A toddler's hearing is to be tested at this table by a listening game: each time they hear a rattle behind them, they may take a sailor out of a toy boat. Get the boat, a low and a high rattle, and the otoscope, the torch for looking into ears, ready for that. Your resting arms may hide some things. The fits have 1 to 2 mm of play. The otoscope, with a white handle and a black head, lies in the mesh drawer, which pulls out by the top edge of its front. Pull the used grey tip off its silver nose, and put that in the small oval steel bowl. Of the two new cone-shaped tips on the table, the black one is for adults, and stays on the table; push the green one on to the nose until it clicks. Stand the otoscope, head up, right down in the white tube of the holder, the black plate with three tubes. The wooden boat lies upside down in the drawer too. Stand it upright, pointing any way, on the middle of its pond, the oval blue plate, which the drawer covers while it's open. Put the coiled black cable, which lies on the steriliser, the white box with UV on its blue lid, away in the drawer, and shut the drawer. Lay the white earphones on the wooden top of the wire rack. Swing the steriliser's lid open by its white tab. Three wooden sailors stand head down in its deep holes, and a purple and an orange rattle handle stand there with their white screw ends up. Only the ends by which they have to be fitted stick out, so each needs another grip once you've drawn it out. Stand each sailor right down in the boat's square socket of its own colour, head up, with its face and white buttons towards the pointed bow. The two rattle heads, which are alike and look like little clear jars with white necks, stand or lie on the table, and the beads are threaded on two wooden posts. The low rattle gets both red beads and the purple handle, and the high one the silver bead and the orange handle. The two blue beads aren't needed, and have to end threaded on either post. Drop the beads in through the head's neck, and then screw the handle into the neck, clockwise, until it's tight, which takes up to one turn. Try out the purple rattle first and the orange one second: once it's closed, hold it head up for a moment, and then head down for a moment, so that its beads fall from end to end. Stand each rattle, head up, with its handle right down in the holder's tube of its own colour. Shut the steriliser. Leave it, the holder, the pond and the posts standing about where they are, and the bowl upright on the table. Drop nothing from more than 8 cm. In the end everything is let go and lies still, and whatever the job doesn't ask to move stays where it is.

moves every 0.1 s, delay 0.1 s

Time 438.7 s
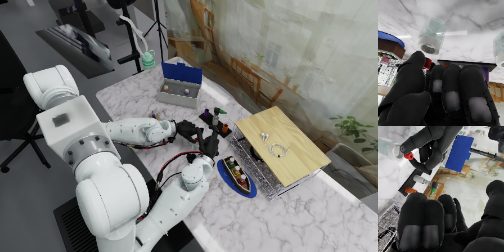C553 R513683381462479590420459456057e450677264 L509720395552577462559500581014e380680380

L503505499
L502505499
L502502499
L502500499
